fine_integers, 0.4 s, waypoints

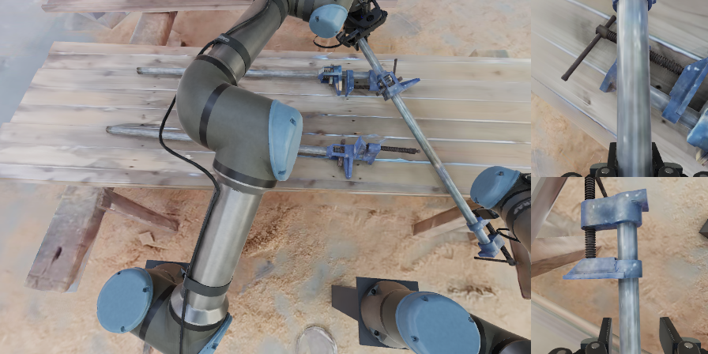R 278 -550 64, 1 1 -100, -54 84 0, 43. L 787 -227 140, 16 -37 -91, -42 81 -41, 26. Camera 67 -1 758, 36 7 -93, 8 -100 -4
27822,-55008,6424,-8836,29968,86,4307,78699,-22683,14038,-6987,29217,-6272,2551

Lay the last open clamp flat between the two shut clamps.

27987,-55419,-944,-8872,29623,191,4324,78699,-22679,14032,-6988,29217,-6270,22
